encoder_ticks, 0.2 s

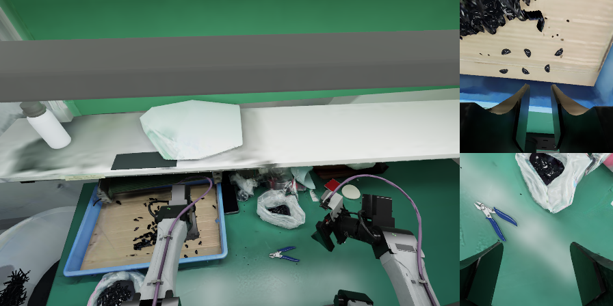R joints -17 52 49 -52 -37 -43, 229 -222 174, 61 44 -65, 61 -79 4, 81. L joints -4 83 64 -52 -2 -9, 281 224 112, 31 2 -95, 9 -100 1, 25. Camera -29 120 866, 67 -9 -73, -14 -99 0
1860,2644,2605,1461,1630,1554,81,2004,2996,2772,1451,2020,1950,25

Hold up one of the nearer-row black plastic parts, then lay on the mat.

1909,2663,2561,1460,1581,1461,76,1993,3107,2836,1398,2050,1927,23
